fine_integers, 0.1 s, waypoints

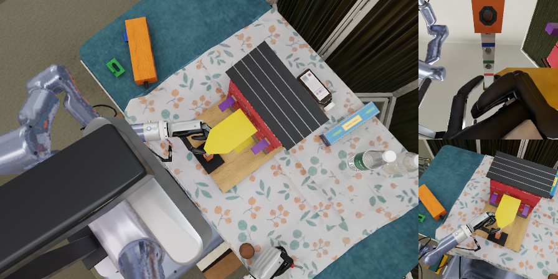R 295 -424 42, 38 -55 -75, 82 57 -1, 15, tips -36 76 127, -36 114 133, -33 84 80, -50 84 71, -68 90 65. L 313 10 198, -3 -90 44, 100 -3 -1, 13, tips 45 73 127, 49 111 133, 39 83 80, 54 85 69, 70 91 59. Camera 247 -77 1108, 10 12 -99, 78 -62 0
29507,-42428,4153,11313,21894,-4452,1499,-3559,7589,12688,-3571,11450,13309,-3322,8405,7960,-4977,8417,7129,-6765,8982,6467,31337,988,19802,8772,8567,-14229,1343,4526,7264,12738,4946,11106,13303,3939,8326,7980,5403,8475,6858,6997,9134,5906

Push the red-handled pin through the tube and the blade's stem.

29591,-38072,5725,7580,21180,-5356,0,-3560,7586,12689,-3567,11414,13295,-3321,8405,7958,-4976,8418,7125,-6765,8982,6467,31387,909,13908,8953,8532,-14206,0,4528,7253,12741,4940,11058,13282,3939,8326,7980,5403,8475,6858,6998,9134,5907
